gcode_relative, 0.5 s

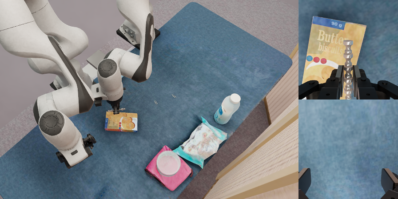R 319 -471 189, -1 0 -100, -27 -96 0, 85. L 255 -218 106, 0 -3 -100, -77 64 -1, 11. Camera 699 -484 1163, -30 34 -89, 75 66 0

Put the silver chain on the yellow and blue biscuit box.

T1 G91 G1 X0.0 Y0.0 Z0.0 A0.0 B0.0 C0.0 S85.0
T2 G91 G1 X-1.4 Y-15.0 Z-28.3 A0.3 B0.0 C-2.3 S0.1
